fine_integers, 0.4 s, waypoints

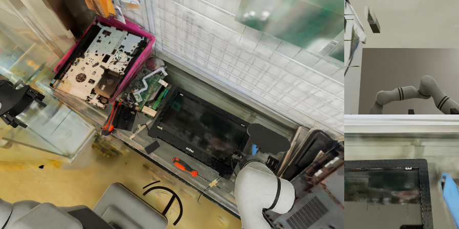R 493 -309 96, 37 0 -93, 2 -100 0, 29. L 261 175 369, -2 -96 28, -100 3 1, 52. Camera 289 -170 775, 29 19 -94, 52 -86 -1
49286,-30946,9563,-30841,-304,-5930,2924,26078,17495,36932,9890,-10028,12976,5167

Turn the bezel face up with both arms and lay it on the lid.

47216,-30997,12224,-30853,-298,-5984,3022,26082,17497,36928,9885,-10035,12977,5158
